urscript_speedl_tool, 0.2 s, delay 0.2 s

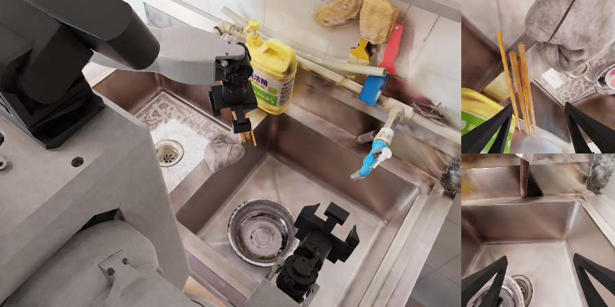R 244 786 354, 56 35 75, 80 2 -60, 89. L 5 747 645, -5 98 18, -97 -1 -22, 69. Camera 1041, 0 83 56, 100 0 0

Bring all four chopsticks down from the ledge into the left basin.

speedl(in_tool([0.000, 0.000, 0.000, 0.00, 0.00, 0.00]), a=5) # right
rq_move(3) # right
speedl(in_tool([0.006, -0.028, 0.010, 0.03, 0.01, 0.01]), a=5) # left
rq_move(54) # left
